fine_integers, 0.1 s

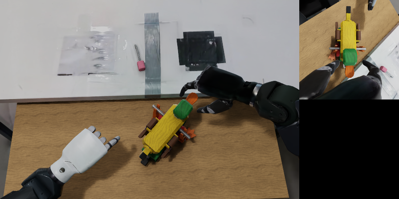R 471 -112 143, -11 45 -89, 57 76 31, 52, tips 0 95 172, 1 164 187, -13 98 116, -31 103 119, -51 105 116. L 383 83 80, 40 -67 -62, 29 -55 78, 21, tips 37 92 173, 37 133 183, 37 94 119, 53 96 115, 70 102 112. Camera 126 -17 905, 42 2 -91, 4 -100 0
47143,-11248,14280,-8220,-27183,-5948,5176,20,9538,17192,121,16358,18725,-1314,9793,11635,-3083,10281,11901,-5139,10450,11555,38321,8343,7963,21878,5593,3092,2104,3673,9246,17343,3739,13337,18299,3718,9401,11882,5334,9625,11486,7044,10218,11154

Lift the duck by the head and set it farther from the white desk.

47208,-11024,14442,-8117,-27185,-6053,5765,20,9538,17191,121,16357,18725,-1314,9793,11635,-3083,10281,11900,-5139,10450,11554,37841,9617,6008,21099,6953,1612,1139,3678,9342,17302,3730,13040,18206,3716,9403,11877,5333,9625,11484,7035,10220,11137
